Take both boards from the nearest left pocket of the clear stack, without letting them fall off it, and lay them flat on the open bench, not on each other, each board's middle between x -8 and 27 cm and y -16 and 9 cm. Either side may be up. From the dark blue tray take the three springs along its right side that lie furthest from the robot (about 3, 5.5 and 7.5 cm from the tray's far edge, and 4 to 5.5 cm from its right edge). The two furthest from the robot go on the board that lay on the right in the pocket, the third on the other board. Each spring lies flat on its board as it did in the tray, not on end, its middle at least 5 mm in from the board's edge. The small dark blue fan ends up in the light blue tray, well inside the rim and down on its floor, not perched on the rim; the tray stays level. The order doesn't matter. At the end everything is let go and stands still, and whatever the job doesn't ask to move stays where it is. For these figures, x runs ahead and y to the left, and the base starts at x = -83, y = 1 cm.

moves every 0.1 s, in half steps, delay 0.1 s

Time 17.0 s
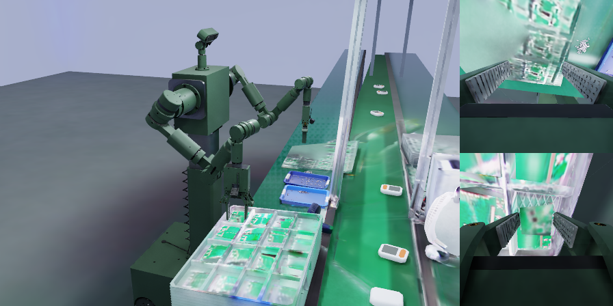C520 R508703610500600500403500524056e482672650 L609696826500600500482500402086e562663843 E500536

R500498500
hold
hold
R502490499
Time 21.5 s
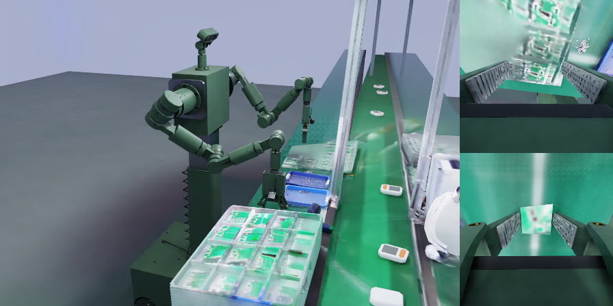C520 R547727650498600496404500529060e486671679 L609696826500600500482500402086e562663843 E500536

hold
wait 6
R500486500
R500474500
R502454499
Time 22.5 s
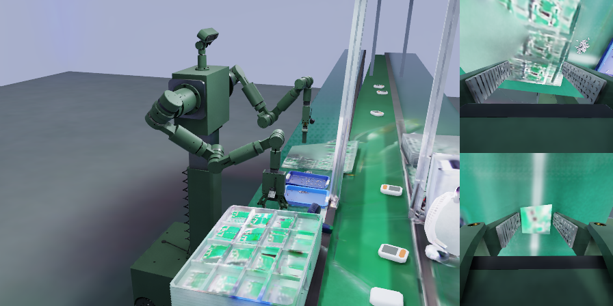C520 R547723650498600496404499529060e488670679 L609696826500600500482500402086e562663843 E500536

R502436499
R502418499
R503404501
R501408497
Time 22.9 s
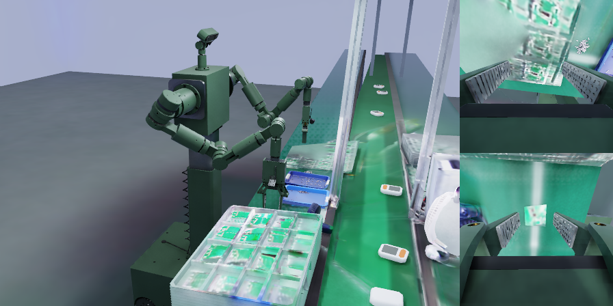C520 R546708650498600496404499529060e493665677 L609696826500600500482500402086e562663843 E500536

R498418494
R489444487500484500500e514482469
R482466479500468500500e501498461
R472482470500460500500
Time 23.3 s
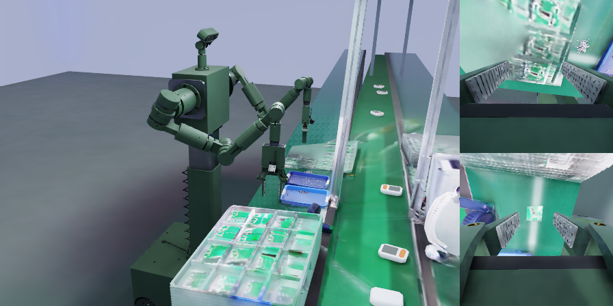C520 R543695647498600496401499512060e497661671 L609696826500600500482500402086e562663843 E500536

R469492467501454502500
R464498464499452503500
R464498464499452503500
R464500464501452502500
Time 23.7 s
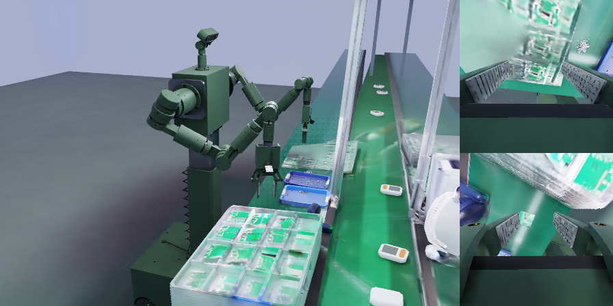C520 R537694640498600495402497478060e494663663 L609696826500600500482500402086e562663843 E500536

R463500462501452502500
R461500463501452502500
R463498462501454502500
R463498462499452503500
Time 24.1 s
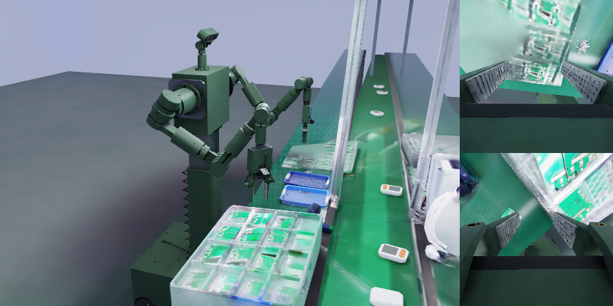C520 R528694632499600496420496440060e488667652 L609696826500600500482500402086e562663843 E500536

R461500463499452503500
R461500463501452502500
R463500462501452502500
R463500462499452503500
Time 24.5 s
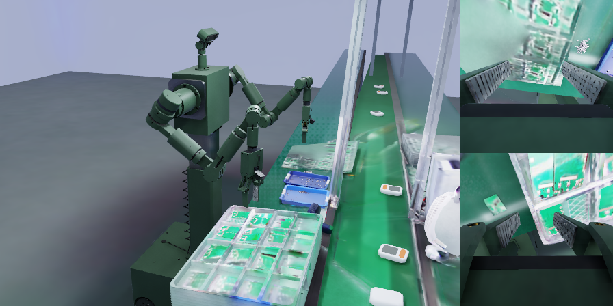C520 R520694625499600495445496417060e482668643 L609696827500600500482500402086e562663843 E500536

R462498465499452503500
R465500468501456502500e447496430
R468504469501456502500e438492424
R477516477499476503500
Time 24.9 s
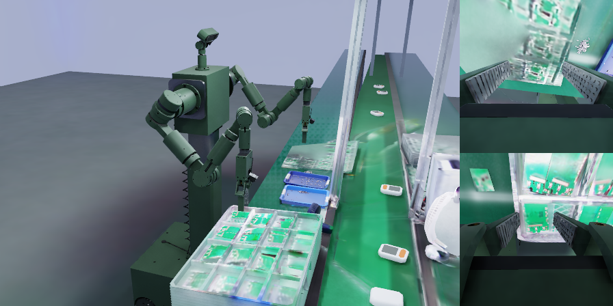C520 R513695618499600495479495402060e473669633 L609696827500600500482500402086e562663843 E500536

R490526491
R495514498
Re486496486
Re490494484
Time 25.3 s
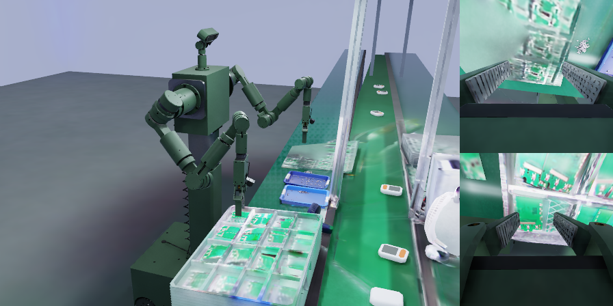C520 R512698617499600495480495402060e468669629 L609696826500600500482500402086e562663843 E500536

hold
hold
hold
hold
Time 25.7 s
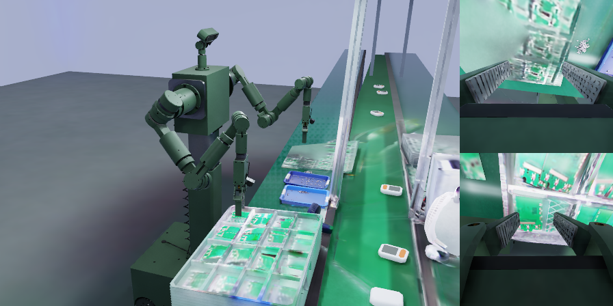C520 R512698617499600495480495402060e467669628 L609696826500600500482500402086e562663843 E500536

hold
R502510499
R502520499500502500500
R499520498
R497520499e466492470
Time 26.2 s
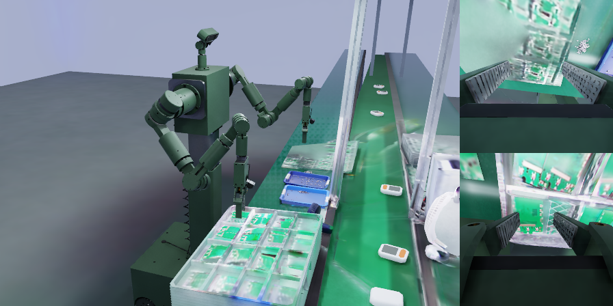C520 R512701616499600495480495402060e465669627 L609696826500600500482500402086e562663843 E500536

R497510499500500500496e465484462
R496500495
R499498496500500500489
R499496498500500500492e484482474
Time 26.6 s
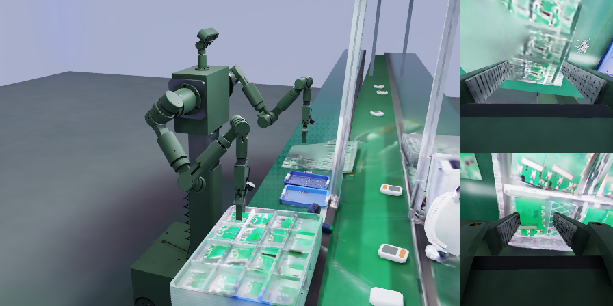C520 R512702617499600495480495402053e460667621 L609696827500600500482500402086e562663844 E500536

R499496498500500500489e481476466
R495496493498502501493
R497492499
R499488503e493482479
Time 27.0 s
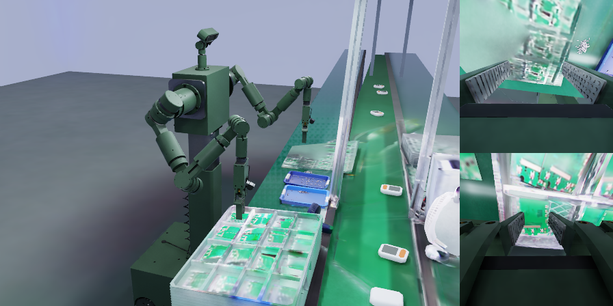C520 R512701616499600495479495402043e459665618 L609696827500600500482500402086e562663844 E500536

R498490505504500499511e486480473
R493494505506500500511
R495496508508500499517
R495498510508500497512
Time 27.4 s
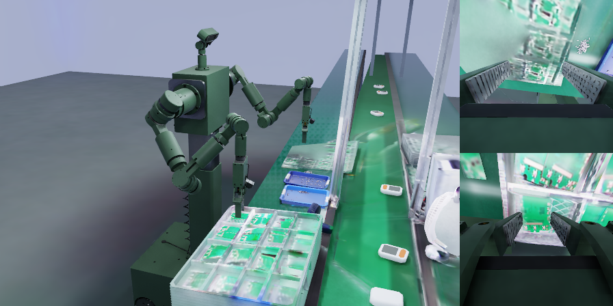C520 R511700618500600499479499402055e457662615 L609696827500600500482500402086e562663844 E500536

R496498506504500499508e488492490
Re491490488
hold
hold
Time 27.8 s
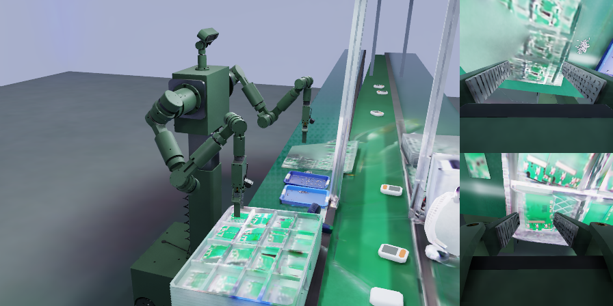C520 R511699619500600501479501402061e455662614 L609696827500600500482500402086e562663844 E500536

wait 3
R499506496
R495514493500498500500
R496516495
R497518497e480492486
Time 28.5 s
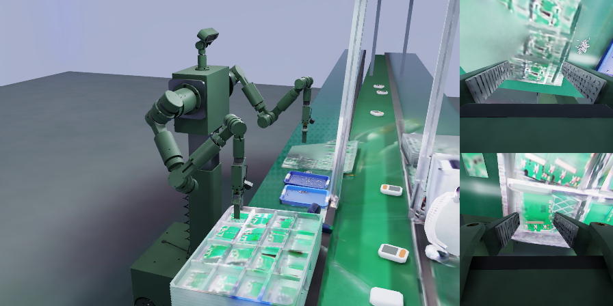C520 R510702618501600501480501402061e453662613 L609696827500600500482500402086e562663844 E500536

R497510499e484490486
R497500497
hold
hold
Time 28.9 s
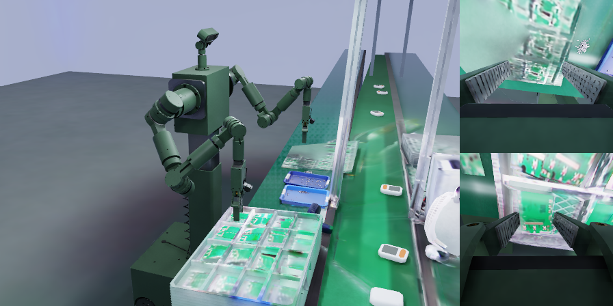C520 R510703617500600501480501402061e451661612 L609696827500600500482500402086e562663844 E500536

hold
R500500500500500500490
R500500500500500500490
R500500500498500501492
R501498502500500500495
